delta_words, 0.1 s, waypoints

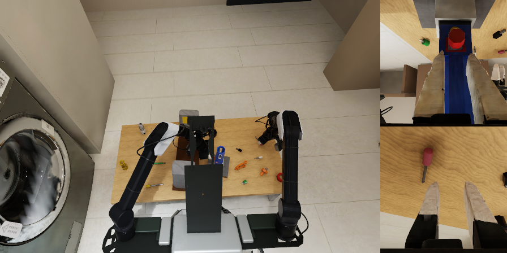R 389 1111 631, -17 98 11, -76 -6 -64, 25. L 82 1050 515, 49 87 -8, 17 -1 98, 25. Camera 1439, -2 83 56, 100 3 0

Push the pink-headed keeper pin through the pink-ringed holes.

R right 12 up 1 away 6 tipaway 1 cw 8 tipright 2 close 1 L up 1 away 1 tipaway 0 close 1
